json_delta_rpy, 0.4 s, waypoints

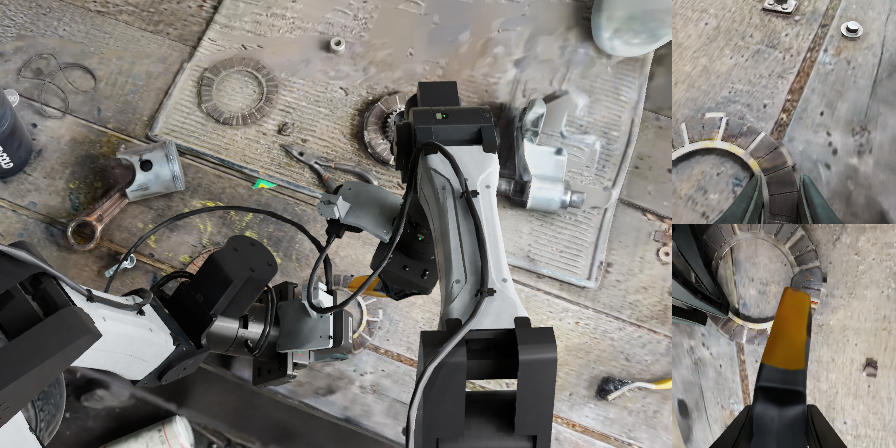R 338 -48 82, -26 9 -96, 97 -3 -26, 25. L 264 -6 16, 31 -73 -61, -92 -38 -1, 19. Camera 20 -105 1051, 34 14 -93, 38 -93 0

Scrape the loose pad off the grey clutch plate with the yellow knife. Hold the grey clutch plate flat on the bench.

{"right": {"position": {"x": -1.7, "y": -2.0, "z": 8.6}, "rotation": {"roll": 0.0, "pitch": -1.2, "yaw": 0.5}, "grip": 0.08}, "left": {"position": {"x": 0.0, "y": -0.1, "z": 0.1}, "grip": 0.05}}
